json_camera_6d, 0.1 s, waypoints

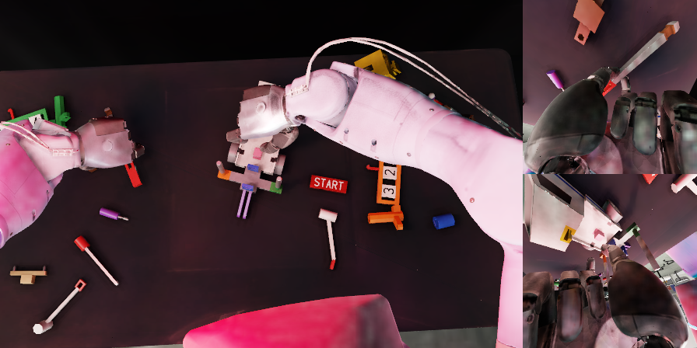R -14 -60 872, -12 24 96, 92 38 2, 26, tips -51 -71 199, -47 -105 198, -28 -75 101, -8 -76 93, 11 -84 84. L -283 -50 935, -9 -11 99, 90 -42 4, 11, tips -44 86 191, -43 104 190, -28 79 97, -7 80 91, 12 87 82. Camera 946, 0 -20 -98
{"right": {"position": [-0.014, -0.060, 0.872], "rotation": [0.360, -0.895, 0.265, 0.925, 0.379, 0.025], "gripper": 0.026, "thumb": [-0.051, -0.071, 0.199], "index": [-0.047, -0.105, 0.198], "middle": [-0.028, -0.075, 0.101], "ring": [-0.008, -0.076, 0.093], "little": [0.011, -0.084, 0.084]}, "left": {"position": [-0.283, -0.050, 0.935], "rotation": [-0.415, -0.899, -0.141, 0.905, -0.424, 0.036], "gripper": 0.011, "thumb": [-0.044, 0.086, 0.191], "index": [-0.043, 0.104, 0.190], "middle": [-0.028, 0.079, 0.097], "ring": [-0.007, 0.080, 0.091], "little": [0.012, 0.087, 0.082]}}

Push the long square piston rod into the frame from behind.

{"right": {"position": [-0.024, -0.074, 0.854], "rotation": [0.469, -0.751, 0.464, 0.836, 0.548, 0.041], "gripper": 0.028, "thumb": [-0.051, -0.071, 0.199], "index": [-0.047, -0.104, 0.198], "middle": [-0.028, -0.075, 0.101], "ring": [-0.008, -0.076, 0.093], "little": [0.011, -0.084, 0.084]}, "left": {"position": [-0.268, -0.061, 0.913], "rotation": [-0.637, -0.770, -0.043, 0.771, -0.635, -0.048], "gripper": 0.000, "thumb": [-0.044, 0.086, 0.191], "index": [-0.043, 0.104, 0.190], "middle": [-0.028, 0.079, 0.096], "ring": [-0.007, 0.080, 0.091], "little": [0.012, 0.087, 0.082]}}
